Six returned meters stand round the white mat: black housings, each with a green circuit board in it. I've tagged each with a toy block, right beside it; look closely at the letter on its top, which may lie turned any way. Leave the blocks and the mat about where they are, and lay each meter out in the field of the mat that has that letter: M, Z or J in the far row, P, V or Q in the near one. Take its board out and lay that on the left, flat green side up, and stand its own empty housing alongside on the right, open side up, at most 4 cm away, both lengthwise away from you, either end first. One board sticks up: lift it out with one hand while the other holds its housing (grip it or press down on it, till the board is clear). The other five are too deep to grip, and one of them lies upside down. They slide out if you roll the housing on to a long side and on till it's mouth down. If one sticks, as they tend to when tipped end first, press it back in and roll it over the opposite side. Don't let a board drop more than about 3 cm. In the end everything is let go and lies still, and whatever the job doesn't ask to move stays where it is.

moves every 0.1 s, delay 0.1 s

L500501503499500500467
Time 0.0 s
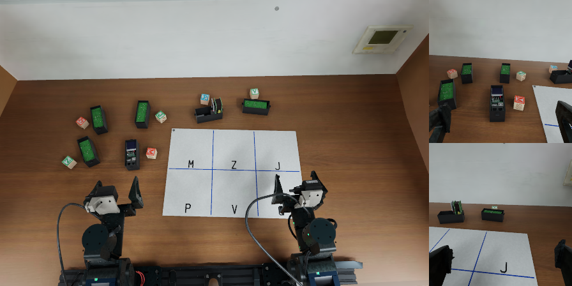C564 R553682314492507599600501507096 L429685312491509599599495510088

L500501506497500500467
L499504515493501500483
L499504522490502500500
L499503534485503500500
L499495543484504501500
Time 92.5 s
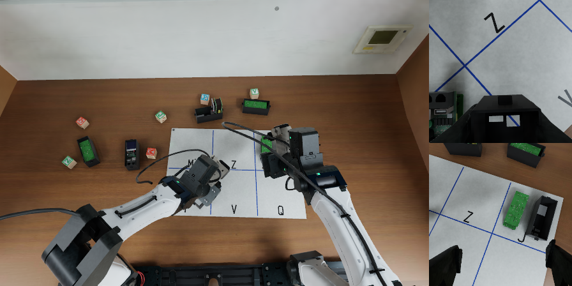C564 R541684331481578559596501530079 L497715317534586537573500432041

R499489501503500501500 L497504497
R499489501503499501500 L497504497
R498490500503499501500 L497504497
R498489501503499501500 L497504497
R498490500503499501500 L497504497
R498489501503499501500 L498503497
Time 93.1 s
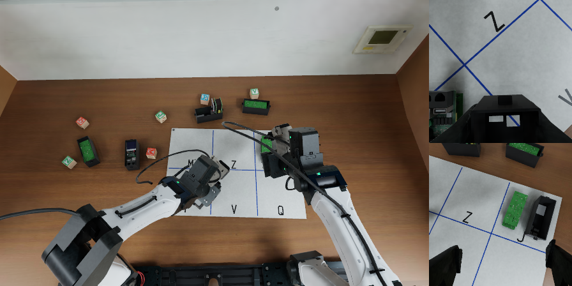C564 R542684331481578559596501529079 L496715317534587536573500432041

R498489501503499501500
R498490500503499501500
R498490501503499501500
R498490500503499501500 L501502500
R498490500503499501500 L501504500
R498490500503499501500 L503509500501500499490
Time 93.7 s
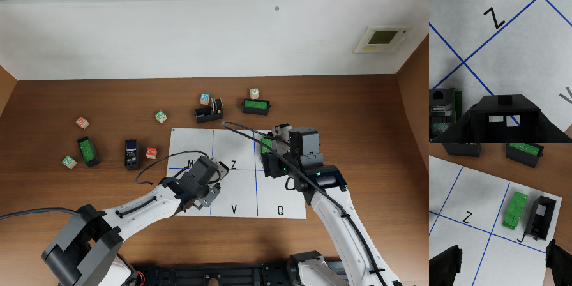C564 R542684331481578559596501529079 L497716317535586537573500432041

R498490500503499501500 L504515500
R498490500503499501500 L503519499
R498491501 L501519498500500500490
R499493501 L500513498
R499497500 L499509498
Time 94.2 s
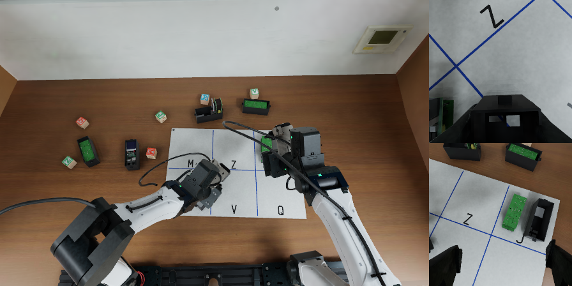C564 R541682331481577561596501529079 L498722317536585538573500432041

L500505499
L501503499
L500502499499501501530
L500501499499501501530
L499493498500500500519
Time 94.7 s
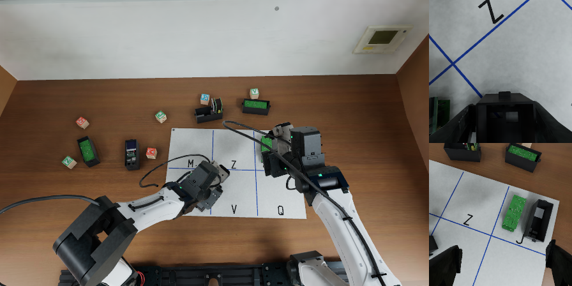C564 R541682331481577561596501529079 L498722317536585538573500432068

L499487498
L497469496502500499500
L498449497504501497500
L495437498506500495500
L493435500506500495500
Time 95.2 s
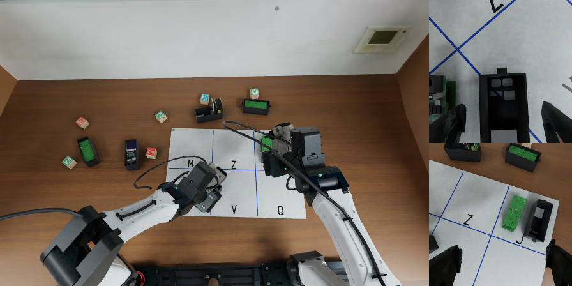C564 R541682331481577561596501529079 L494715313533587536573500432069

L479448506504500497500
L466460514502500498500
L458478524502500499500
L459488529502502499500
L474499527502505499500
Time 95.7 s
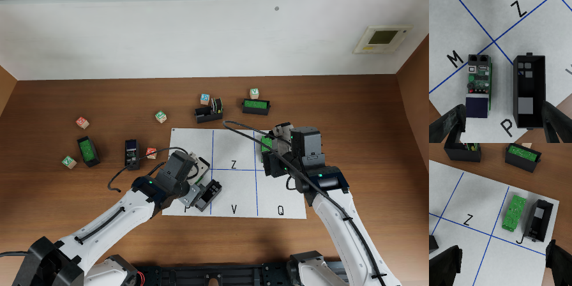C564 R541682331481577561596501529079 L477705318530588538578501437069

L488507523502506499500
L502508517502507498500
L505506512502505498500
L504501507501504498500
L502500504500503498500
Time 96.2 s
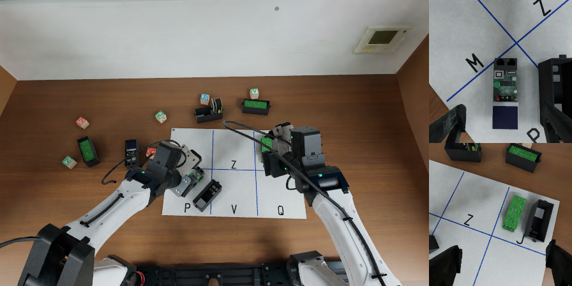C564 R541682331481577561596501529079 L476709323531587538575502434069

L501498503
L501497503
L500497504
L500497504
L500497504
L500496504
L500496504
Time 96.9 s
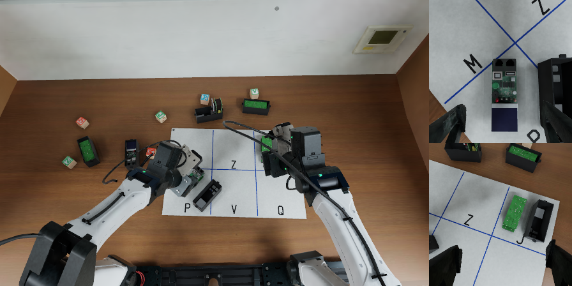C564 R541682331481577561596501529079 L476710323532587537575501434069

L501496503
L501496503
L501496503
L501496504
L503500506
L505503509
L509513514501500499500
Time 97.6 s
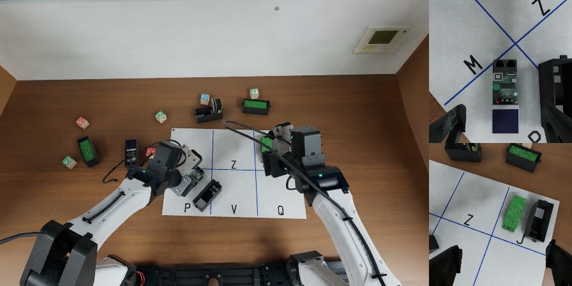C564 R541682331481577561596501529079 L476711324532587537575501433069

L514520519
L515524520501500499500
L516524519
L515514517
L512506514502500499500
